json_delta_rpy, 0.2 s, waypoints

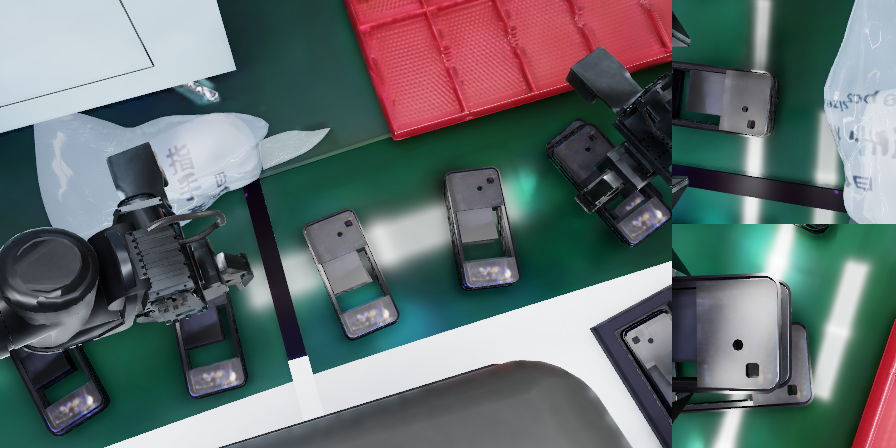R 337 -421 52, 0 0 -100, 35 -94 0, 73. L 327 113 113, 0 0 -100, 11 -99 0, 92. Camera 145 0 907, 27 -8 -96, -27 -96 0

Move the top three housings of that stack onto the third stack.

{"right": {"position": {"x": -2.5, "y": -11.7, "z": -2.2}, "rotation": {"roll": -0.5, "pitch": 0.0, "yaw": 1.4}, "grip": 0.48}, "left": {"position": {"x": 0.1, "y": -0.1, "z": 0.1}}}
